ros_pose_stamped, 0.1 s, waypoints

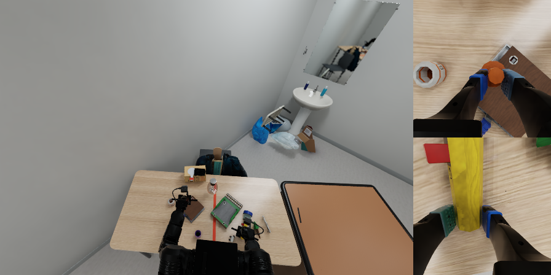R 200 -202 18, 10 -3 -99, -35 -94 0, 30. L 392 185 99, 50 -1 -87, 0 -100 1, 17. Camera -75 47 1195, 70 1 -72, 4 -100 2
right_pose: {position: {x: 0.1995, y: -0.2020, z: 0.0184}, orientation: {x: 0.983, y: -0.177, z: 0.052, w: 0.008}}
right_gripper: {position: 0.0298}
left_pose: {position: {x: 0.3919, y: 0.1851, z: 0.0986}, orientation: {x: 0.966, y: 0.001, z: 0.258, w: 0.003}}
left_gripper: {position: 0.0166}

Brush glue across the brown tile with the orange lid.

right_pose: {position: {x: 0.1986, y: -0.2007, z: 0.0184}, orientation: {x: 0.983, y: -0.175, z: 0.057, w: 0.009}}
right_gripper: {position: 0.0000}
left_pose: {position: {x: 0.3918, y: 0.1852, z: 0.0986}, orientation: {x: 0.966, y: 0.000, z: 0.260, w: 0.005}}
left_gripper: {position: 0.0000}
